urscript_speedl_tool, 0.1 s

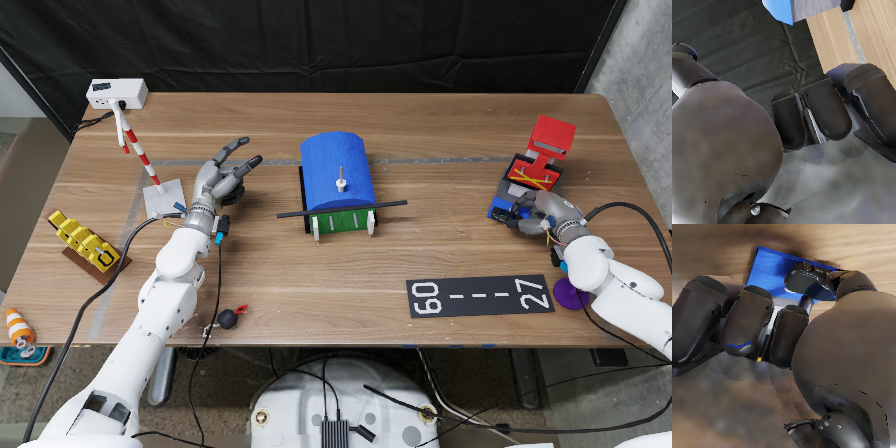R 397 834 545, -26 94 22, -59 2 -81, 21, tips -77 -149 222, -77 -179 223, -38 -138 130, -17 -140 127, 0 -150 119. L -171 714 619, 90 -7 42, -35 44 83, 95, tips -69 119 218, -73 232 216, -22 148 125, -2 150 121, 15 159 110. Camera 869, 0 85 53, 100 0 0

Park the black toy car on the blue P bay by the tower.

speedl(in_tool([0.000, 0.000, 0.000, 0.00, 0.00, 0.00]), a=5) # right
rq_move(255) # right
set_thumb([0.000, 0.000, 0.000]) # right
set_index([0.000, 0.000, 0.000]) # right
set_middle([0.000, 0.000, 0.000]) # right
set_ring([0.000, 0.000, 0.000]) # right
set_little([0.000, 0.000, 0.000]) # right
speedl(in_tool([0.000, 0.000, 0.000, 0.00, 0.00, 0.00]), a=5) # left
rq_move(0) # left
set_thumb([0.000, 0.000, 0.000]) # left
set_index([0.000, 0.000, 0.000]) # left
set_middle([0.000, 0.000, 0.000]) # left
set_ring([0.000, 0.000, 0.000]) # left
set_little([0.000, 0.000, 0.000]) # left
